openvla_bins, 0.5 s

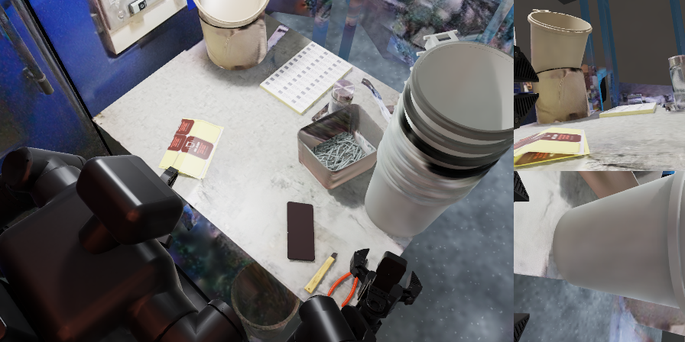R 326 221 1057, 41 -30 86, 86 43 -26, 108. L -243 6 1233, 46 -79 42, -9 43 90, 12. Camera 1161, 0 -51 -86

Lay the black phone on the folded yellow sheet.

128 128 128 128 128 128 255 135 129 127 120 122 139 124
